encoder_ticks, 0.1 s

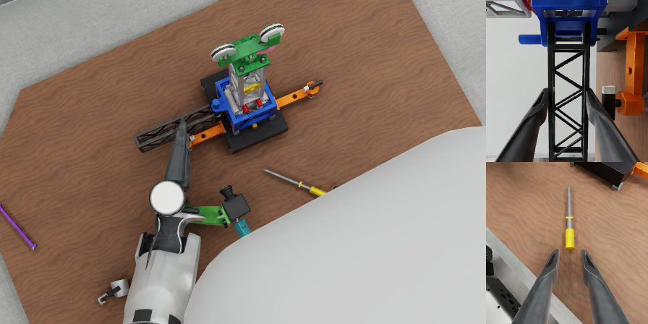R joints 11 -39 36 -9 19 -1 1, 172 -109 42, 66 54 -52, 64 -77 0, 21. L joints -32 10 -49 45 62 35 -2, 328 37 82, 83 -55 0, 0 1 -100, 34. Camera 151 45 817, 15 -8 -99, -45 -89 0
2171,1606,2463,1942,2262,2037,2058,21,1690,2159,1488,2563,2757,2443,2023,34

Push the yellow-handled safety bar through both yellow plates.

2167,1602,2465,1950,2262,2049,2051,22,1690,2159,1488,2563,2757,2443,2023,0
